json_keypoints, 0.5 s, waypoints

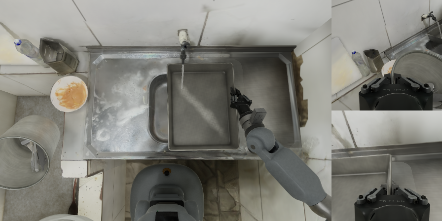R 579 -309 491, 84 12 -53, 6 -99 -13, 13. L 323 548 760, 79 -33 -52, -50 -84 -22, 10. Camera 307 0 1423, 18 0 -98, 0 -100 0
{"right": {"points": [477.6, -323.2, 554.2, 577.5, -292.4, 493.1, 579.6, -324.9, 489.0]}, "left": {"points": [228.5, 587.5, 822.4, 315.4, 535.4, 756.4, 330.3, 560.5, 763.1]}}

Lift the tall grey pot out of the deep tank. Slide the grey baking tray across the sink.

{"right": {"points": [478.5, -325.0, 555.7, 578.0, -279.6, 496.3, 581.5, -344.4, 488.6]}, "left": {"points": [251.2, 520.6, 840.1, 329.7, 455.3, 776.1, 342.7, 469.9, 780.5]}}
